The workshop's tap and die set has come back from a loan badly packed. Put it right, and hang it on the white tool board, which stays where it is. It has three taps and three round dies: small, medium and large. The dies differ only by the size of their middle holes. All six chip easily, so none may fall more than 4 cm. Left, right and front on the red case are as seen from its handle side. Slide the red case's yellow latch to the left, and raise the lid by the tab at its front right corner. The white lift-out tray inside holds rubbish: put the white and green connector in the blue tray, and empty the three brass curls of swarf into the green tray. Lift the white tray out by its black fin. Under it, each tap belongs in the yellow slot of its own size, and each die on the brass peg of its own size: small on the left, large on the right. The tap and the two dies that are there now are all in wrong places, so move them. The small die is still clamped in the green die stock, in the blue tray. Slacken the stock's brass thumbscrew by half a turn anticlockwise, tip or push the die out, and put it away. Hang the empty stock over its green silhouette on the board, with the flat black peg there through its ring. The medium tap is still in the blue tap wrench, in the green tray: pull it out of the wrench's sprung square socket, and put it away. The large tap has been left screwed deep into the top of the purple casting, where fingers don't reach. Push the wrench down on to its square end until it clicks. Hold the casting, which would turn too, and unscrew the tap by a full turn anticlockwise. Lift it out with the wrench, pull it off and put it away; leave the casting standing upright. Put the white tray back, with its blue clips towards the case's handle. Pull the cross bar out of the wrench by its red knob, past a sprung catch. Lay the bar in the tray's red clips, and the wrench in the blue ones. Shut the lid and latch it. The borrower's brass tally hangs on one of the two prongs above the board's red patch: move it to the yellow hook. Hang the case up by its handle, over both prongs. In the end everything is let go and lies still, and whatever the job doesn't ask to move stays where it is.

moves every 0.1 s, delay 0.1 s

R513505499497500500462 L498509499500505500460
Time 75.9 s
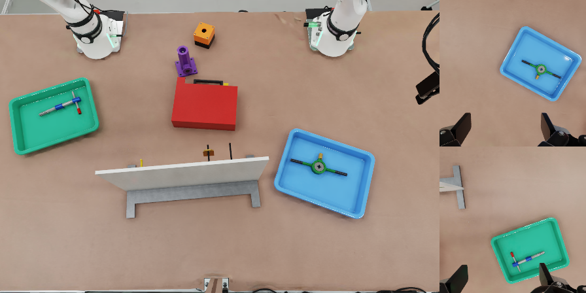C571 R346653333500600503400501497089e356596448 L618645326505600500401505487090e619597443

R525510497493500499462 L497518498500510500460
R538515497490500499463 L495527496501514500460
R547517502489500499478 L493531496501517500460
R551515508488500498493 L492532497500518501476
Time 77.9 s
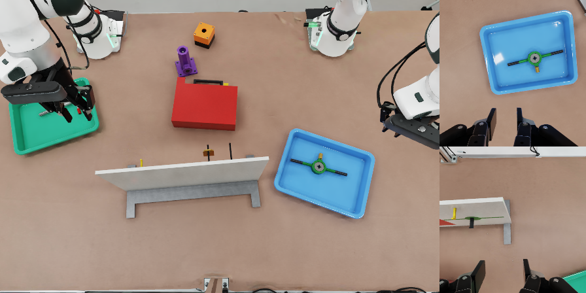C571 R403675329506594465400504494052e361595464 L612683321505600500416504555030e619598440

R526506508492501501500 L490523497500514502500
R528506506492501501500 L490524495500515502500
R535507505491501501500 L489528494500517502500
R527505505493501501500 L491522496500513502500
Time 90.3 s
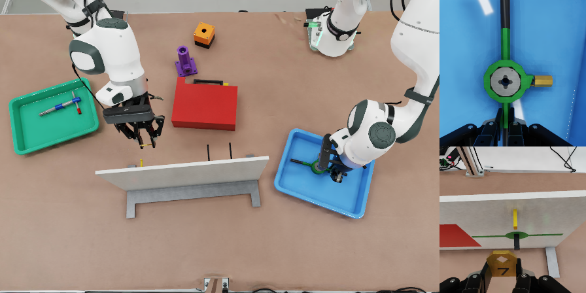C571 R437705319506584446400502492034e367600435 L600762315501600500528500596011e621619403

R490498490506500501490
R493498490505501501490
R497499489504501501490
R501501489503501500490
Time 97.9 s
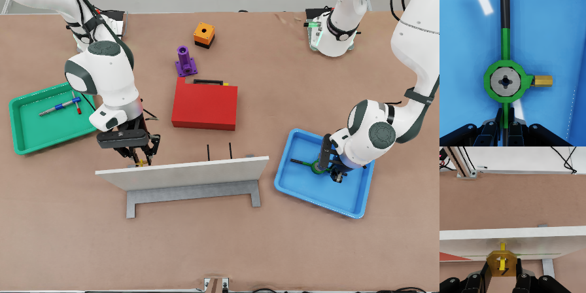C571 R437707306505587450400502492034e366605423 L600762315500600500528500596011e621619403

R501506498
R499504499
R497503500
R497502502
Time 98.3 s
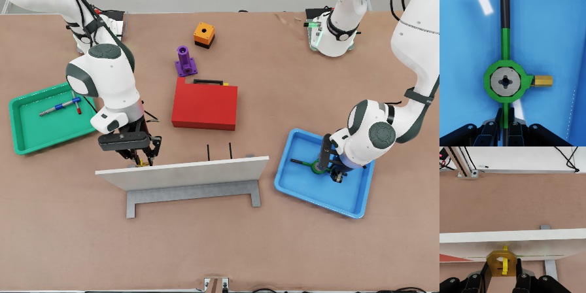C571 R437708305506587450400502492034e366606422 L600762315500600500528500596011e621619403

R498502502
R498502502
R498502502
R498502502
R498501502
R498501502
R499501502
R499501502
R499501502
R499501502
R499501502
R499501502
R499501502
R499501502
R499501502497500500490 L500489500
R499502502493500499490 L500478500
R500501502494500498518 L499466501
R501500504496500498518 L500456502500499501490
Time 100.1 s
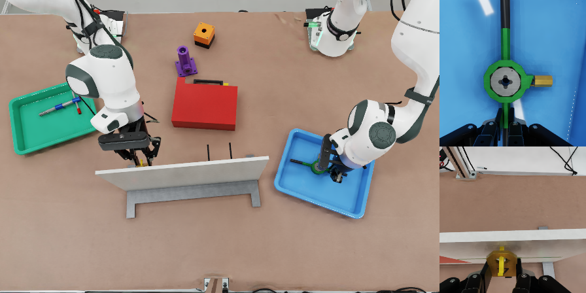C571 R436709305505585447400501492034e366606422 L600761314500600500528500596011e622618404

R501493509498500499518 L497448508501494502490
R500486513499501499513 L493444513501489504490
R499476514 L486445520502483507490
R496468516498502499500 L481448526502479509490
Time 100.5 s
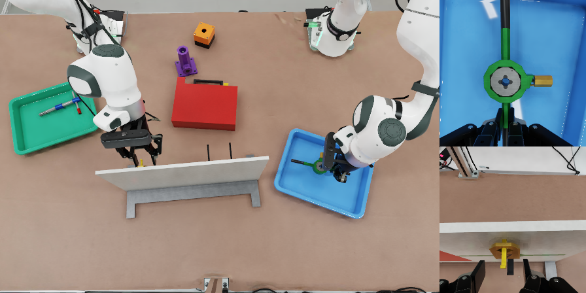C571 R437710307506585447400501491052e367605424 L597749313496600500520501598011e622614409

R495465528498502498500 L478454533503477510490
R493464539 L477459538503476509490
R491471534 L486470533503482506490
R496476535501505495486 L484473535503482506490
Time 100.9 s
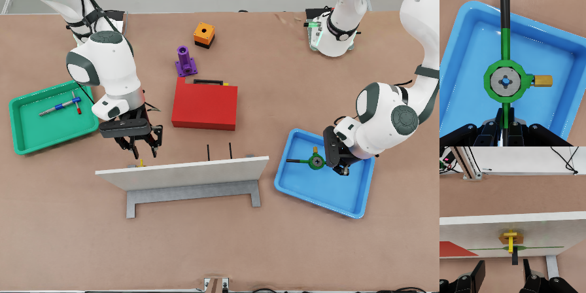C571 R438704314507585447400503492052e367602431 L589739318486599500498500600011e621609416

R503481535504509489486 L481475536504479508490
R511486531506512484486 L475476540505476509490
R516489527507514482500 L472476542505475509490
R519490523507515482500 L470477544505475509490
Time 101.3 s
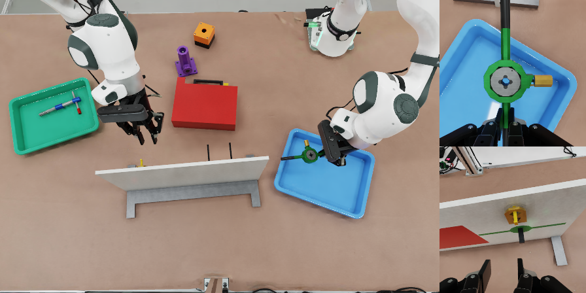C571 R442702324512587452401516503038e368599439 L581736325476597502478493597011e619605422

R522491522508516481500 L469479544505475509490
R516490515505513486500 L481483533503482506490
R517490516506513486500 L481486532503482505490
R519490518507515485500 L478487532504480506490
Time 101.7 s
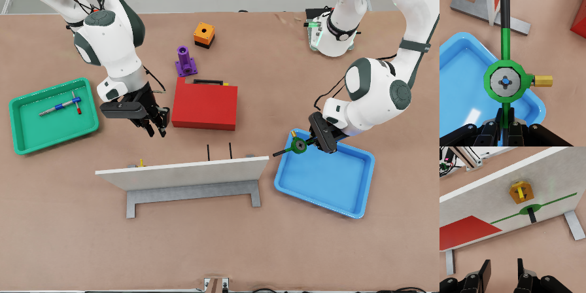C571 R448703329519589458406529518038e369599441 L572733335467594503461483590011e617602428

R516489515505512488500 L482489527503483505490
R518489517506513487500 L478489529503482505490
R520489518507514486500 L475489531504481505490
R517488515506512488500 L479489527503483504490
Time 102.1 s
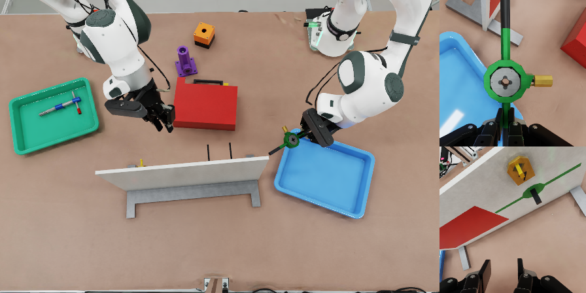C571 R454704334526590464413538531038e370599441 L563733341460592503447474581011e616601431

R519489516506513488500 L476490529504483504490
R520489518507514487500 L474490530505481505490
R518489516506513488500 L478490526504483505490
R519490517507513488500 L476490527504483505490
